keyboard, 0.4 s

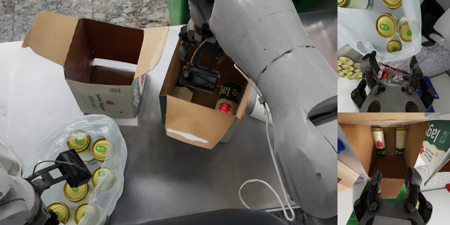R 74 643 373, 0 100 -1, -95 0 30, 67. L -243 704 48, 0 100 0, 62 0 -78, 85. Camera 912, 0 94 35, 100 0 0

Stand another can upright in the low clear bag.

R> x1 L> d6 r7 w9 i1 e1 l2
